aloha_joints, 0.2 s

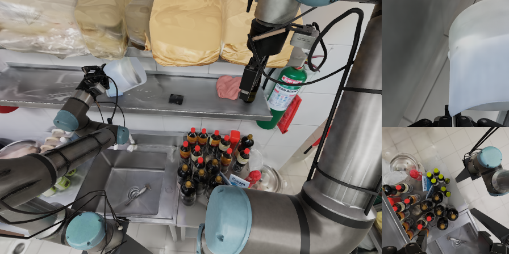R joints 87 -92 35 -33 -90 -67, 302 -191 1380, 0 0 -100, -90 44 0, 70. L joints 84 -90 124 -223 -90 -114, 581 377 1238, 98 -10 16, 10 -43 -90, 6. Camera -95 -60 1669, 65 3 -76, 9 -100 3
[1.471, -1.578, 2.173, -3.895, -1.569, -1.998, 0.07, 1.513, -1.614, 0.613, -0.572, -1.574, -1.175, 0.80]

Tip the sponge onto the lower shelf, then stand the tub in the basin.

[1.512, -1.900, 2.240, -3.470, -1.689, -1.526, 0.00, 1.513, -1.614, 0.613, -0.572, -1.574, -1.175, 0.80]
